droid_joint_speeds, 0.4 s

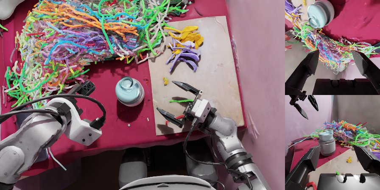R joints 0 -17 21 17 25 -35 44, 234 -33 81, 58 81 11, 82 -58 -6, 80. L joints -26 105 -8 -40 7 -7 -63, 245 177 190, 44 -9 -89, -49 81 -32, 80. Camera 156 -17 718, 14 8 -99, -10 -99 -10

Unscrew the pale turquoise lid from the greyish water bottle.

[0.00, 0.00, 0.00, 0.00, 0.00, 0.00, 0.00, 0.00, -1.35, -0.09, -1.35, 0.02, 0.09, -0.37, 0.10, 0.00]
